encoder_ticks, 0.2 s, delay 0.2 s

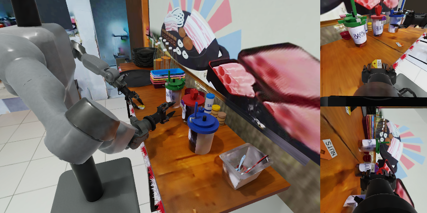R joints 4 33 -92 104 -7 -27 51, 544 -111 139, 87 49 1, -1 1 100, 57. L joints 54 -21 15 -115 -50 21 -2, 406 164 9, 57 -50 -66, -66 -75 0, 60. Camera 266 -771 590, 25 81 -53, 96 -29 -1
2095,2423,996,3229,1971,1739,2623,57,2665,1807,2223,734,1483,2284,2024,60

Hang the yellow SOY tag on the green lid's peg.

2095,2423,996,3229,1971,1739,2623,58,2664,1803,2224,739,1486,2285,2026,56
